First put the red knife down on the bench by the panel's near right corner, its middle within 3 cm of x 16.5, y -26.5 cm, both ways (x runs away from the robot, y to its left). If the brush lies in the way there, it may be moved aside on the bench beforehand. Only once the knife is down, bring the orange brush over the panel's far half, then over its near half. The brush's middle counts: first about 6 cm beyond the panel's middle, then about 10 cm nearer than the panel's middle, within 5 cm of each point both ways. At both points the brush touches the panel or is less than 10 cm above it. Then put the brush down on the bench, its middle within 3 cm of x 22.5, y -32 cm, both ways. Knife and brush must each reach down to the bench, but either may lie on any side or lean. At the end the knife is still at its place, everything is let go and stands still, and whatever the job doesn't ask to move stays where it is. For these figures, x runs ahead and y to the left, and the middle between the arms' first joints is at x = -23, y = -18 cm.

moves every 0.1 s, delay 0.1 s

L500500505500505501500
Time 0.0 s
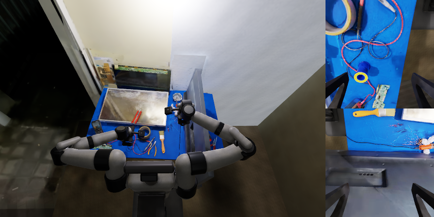C558 R532734369499600500499500600089e588679303 L447779353501600499498499400089e390692302

L502501510500510501500
L502501520501517502500
L503502523500521503500
L503502531501526504493e510495516
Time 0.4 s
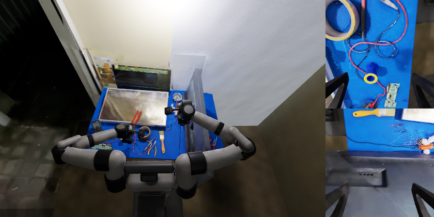C558 R532734369499600500499500600089e588679303 L448779358500600499482499402089e391691304

L505502535502530504493e511497518
L504500538503532504492
L505500538503533504500
L504502539504533504493
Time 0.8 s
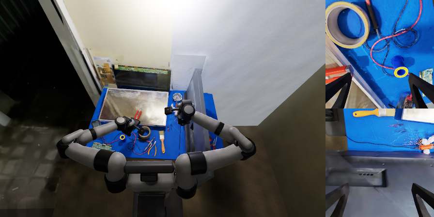C558 R532734369499600500499500600089e588679303 L449780372495600503443499418080e395692310

L505502538504532504495
L505503538504532503493
L506504537504533503500
L506505536504533502494
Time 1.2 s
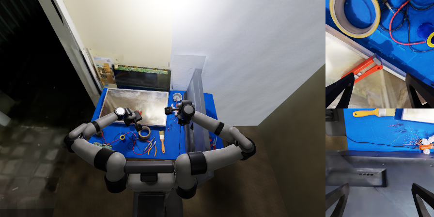C558 R532734369499600500499500600089e588679303 L450780388493599512412500453071e400695319

L508504536504532501500
L507504535503530501494
L508504532503530501500
L508505525503525500495
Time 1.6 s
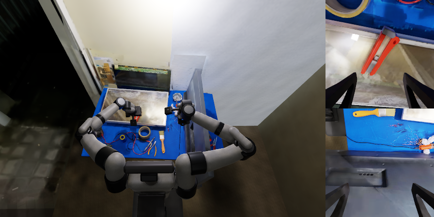C558 R532734369499600500499500600089e588679303 L451781404498598520400499496064e408701328

L508505520502520499500
L505505512500514500500
L504505508500509500500
L504503502499505500500
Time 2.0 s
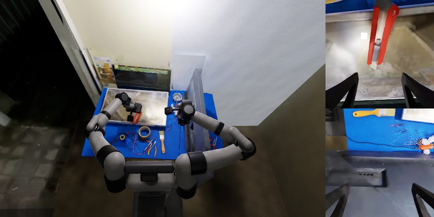C558 R532734369499600500499500600089e588679303 L453781412505597524402500521061e415705334

L501503499
L500502498
hold
hold
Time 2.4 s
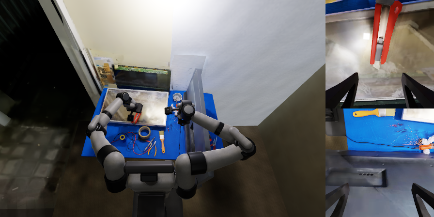C558 R532734369499600500499500600089e588679303 L454782413506597523403500523061e416706335

L499501499
hold
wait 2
L498505497498503501500
L496509494495505502500
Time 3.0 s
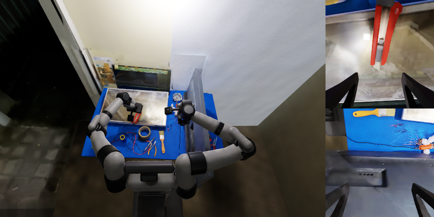C558 R532734369499600500499500600089e588679303 L453782412505598522403499525061e418707335

L497514492492506502500
L498518490490507503500
L500524491491507503500
L503527493493506501500
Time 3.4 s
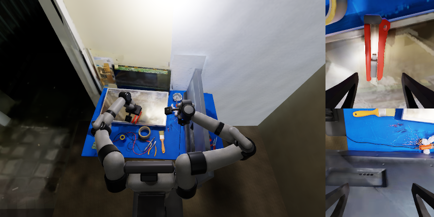C558 R532734369499600500499500600089e588679303 L450788409501599511406498533061e422709338

L504525495496503500500e517504506
L503521497e513500504
L503512501
L504506503
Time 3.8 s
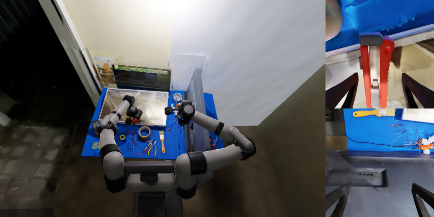C558 R532734369499600500499500600089e588679303 L451798407501600505407499536061e429712340

L502504502501500500489
L501502501501500499489
L501502500500500499494
Le503497501
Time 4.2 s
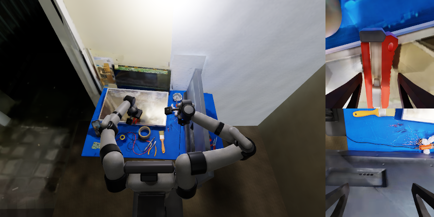C558 R532734369499600500499500600089e588679303 L451799408501600506407499536050e430712340

hold
hold
L503498502501500499460
L502499501500500499460
